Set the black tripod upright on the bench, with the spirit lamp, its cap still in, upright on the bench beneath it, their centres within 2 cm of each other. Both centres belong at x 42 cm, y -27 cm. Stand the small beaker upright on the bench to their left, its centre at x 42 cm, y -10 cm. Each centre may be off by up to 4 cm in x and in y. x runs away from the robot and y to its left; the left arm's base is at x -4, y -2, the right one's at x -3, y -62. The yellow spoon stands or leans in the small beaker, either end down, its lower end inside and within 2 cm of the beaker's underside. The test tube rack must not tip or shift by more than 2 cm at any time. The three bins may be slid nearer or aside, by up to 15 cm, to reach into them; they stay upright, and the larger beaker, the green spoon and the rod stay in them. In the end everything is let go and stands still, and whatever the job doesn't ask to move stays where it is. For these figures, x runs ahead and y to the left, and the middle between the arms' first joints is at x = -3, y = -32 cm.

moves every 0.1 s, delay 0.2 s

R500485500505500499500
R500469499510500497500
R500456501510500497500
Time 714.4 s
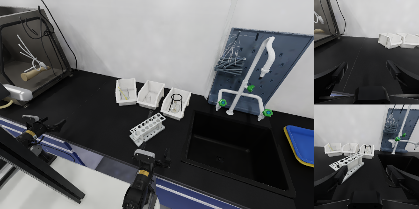C542 R499643341530513594595491470099 L354650387522524595598496479099

R501445502509500497500
R502431506508500497500
R503425510507500498500
R505420515507500498500
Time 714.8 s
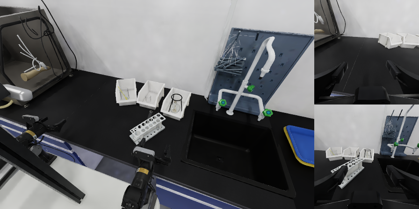C542 R499634341530507595595492470099 L354650387522524595598496479099

R506418518508500498500
R507419521508500497500
R507420524508500497500
R508426532505499497500
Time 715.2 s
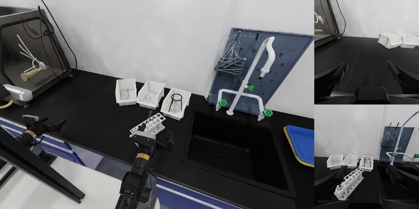C542 R501611346530502595595492470099 L354650387522524595598496479099

R509432539502499497500
R507452543498497496500
R505471544494497495500
R503484542491496495500
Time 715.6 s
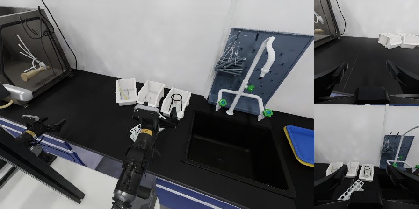C542 R504591357529500596595491471099 L354650387522524595598496479099

R501493541489495495500
R498497540489493495500
R496498534491493495500
R493501533492492495489
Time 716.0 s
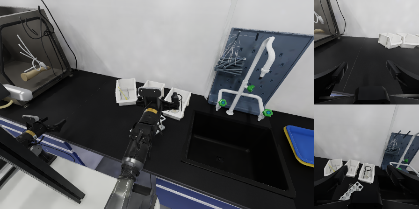C542 R505589372525512596596483477099 L354650387522524595598496479099

R491503532492491496489
R490499528494491496494
R488500528494490496490
R486501529495489496490
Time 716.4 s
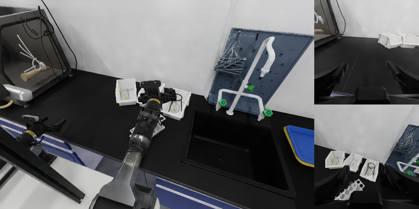C542 R503597386516527595597477490088 L354650387522524595598496479099

R485500527496489496495
R483501526496487496490
R481501526497486497491
R480499525497486497495
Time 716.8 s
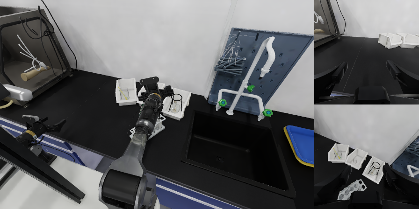C542 R500605397506538592596473504077 L354650387522524595598496479099

R478499525498486498490
R476499525499485499490
R475498524500484499495
R474496525502484500490
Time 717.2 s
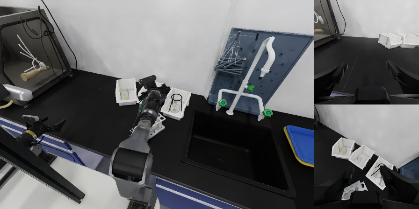C542 R495613407495546589593471521063 L354650387522524595598496479099

R473494525503484500491
R471492526503483501500
R477483514504487501500
R477481515505488502490
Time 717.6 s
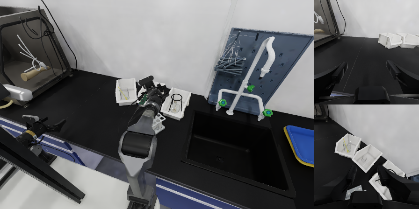C542 R490623419483551584589471536052 L354650387522524595598496479099

R476480518506488503490
R474481525507486503495
R476481528507488503490
R479477530507490503491
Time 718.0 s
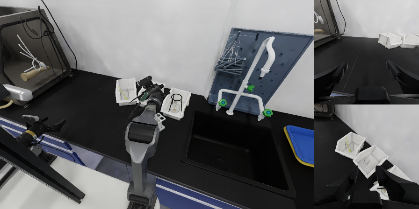C542 R486630428475553581584470545043 L354650387522524595598496479099

R481472530507492504495
R483470530508493504490
R484469526508494504490
R485467522507495504495
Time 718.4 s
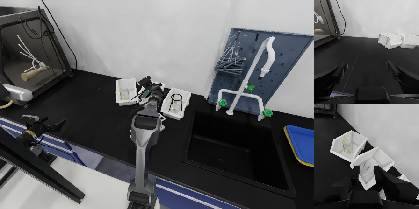C542 R483638442470553579581470551031 L354650387522524595598496479099

R486461513507496504500
R486457508508496504500
R486454505508496504500
R487451504509496504500
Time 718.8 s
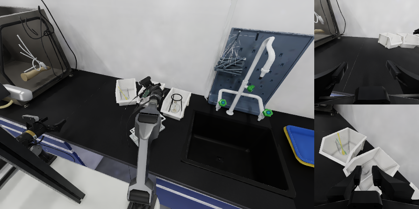C542 R482646452469553579581471551024 L354650387522524595598496479099

R487449502508496504500
R487447499508496503500
R487445498508496503500
R487445497509496503500
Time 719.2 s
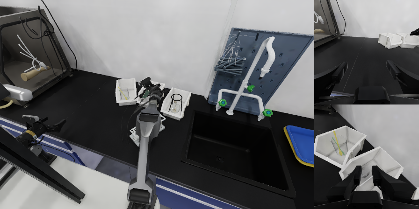C542 R482649456469553579581471551024 L354650387522524595598496479099

R488445497509496504500
R488445498509496504500
R489441496509496504500
R489438494509496504500
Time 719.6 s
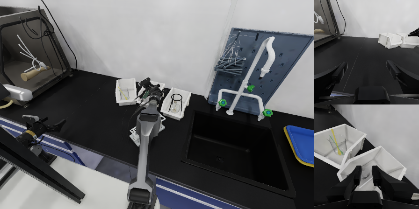C542 R481652458469553579581471552024 L354650387522524595598496479099

R488436492509496504500
R489435491509496503500
R489436491509496503500
R489437491509496503500
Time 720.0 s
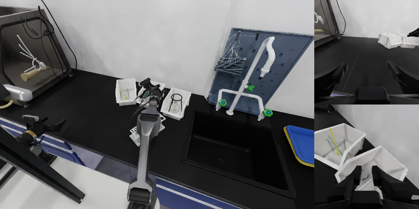C542 R481653460469553579581471552024 L354650387522524595598496479099

R488437490509496503500
R489437490509496503500
R489437491509496503500
R489437491509496503500
R489437490509496503500
R489437490509496503500
R489437491509496503500
R489437491509496504500
R489437490509496503500
R489437490509496503500
R489437491509496503500
R489437491509496504500
R489437490509496504500
R489437490509496503500
R489437491509496503500
R489437491509496504500
R489437490509496503500
R489437490509496503500
R489437490509496503500
R487450493505495504500
R485461495501494504500
R485460494501494504500
R484462494500494504500
R484458494501494504500
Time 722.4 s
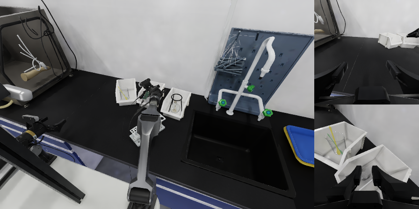C542 R480656460467556576580474554024 L354650387522524595598496479099

R485455495502494504500
R486452495503494503500
R487449496504495503500
R488447496505495503500
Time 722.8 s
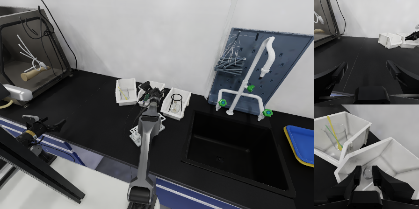C542 R479664460464562570579479558024 L354650387522524595598496479099

R489445496506496504500
R489443496507496504500
R489443497507496503500
R489442497507496503500
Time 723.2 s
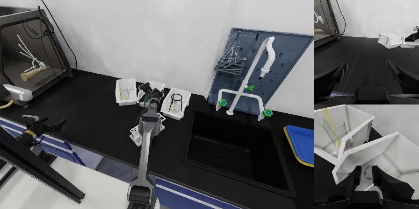C542 R478668461463564567578481560024 L354650387522524595598496479099

R490439496508497503500
R490437495508497503500
R490435495508497503500
R491434496509497503500
